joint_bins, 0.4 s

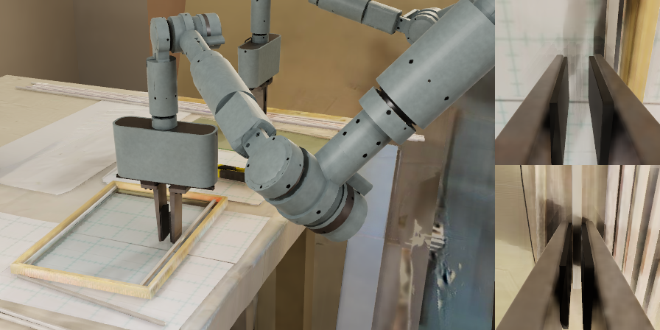R joints 151 -91 -87 -43 -3 104 -1, 650 -293 13, 2 0 -100, -2 -100 0, 5. L joints -132 -74 142 -85 -42 101 38, 568 288 24, 0 -1 -100, -100 -7 0, 12. Camera 56 1224 573, 35 -85 -38, -93 -38 0

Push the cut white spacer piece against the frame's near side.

128 127 128 126 127 129 128 57 130 129 128 124 128 129 126 30
